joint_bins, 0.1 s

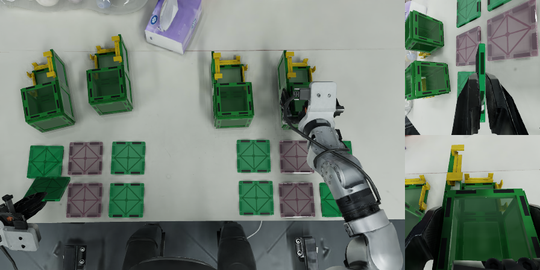R joints -45 -63 36 3 83 28 -22, 411 -223 89, 85 5 -53, 6 -100 -1, 81. L joints -36 106 -98 23 12 -64 41, 171 302 67, 61 -52 -59, -71 -4 -70, 6. Camera 123 -20 860, 24 1 -97, 4 -100 0

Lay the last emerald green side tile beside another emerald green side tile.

129 132 130 131 126 125 125 197 130 123 127 137 136 125 138 0
